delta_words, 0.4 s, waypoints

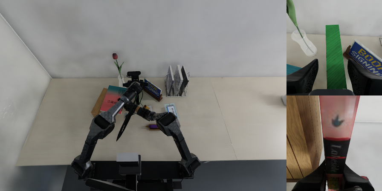R -153 913 523, -87 -2 50, 2 -100 -1, 17. L -45 839 625, -4 71 70, 100 1 5, 55. Camera 1043, 1 85 53, 100 -1 0

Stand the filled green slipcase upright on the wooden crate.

R right 0 close 17 L right 2 down 6 away 4 tipaway 1 close 42
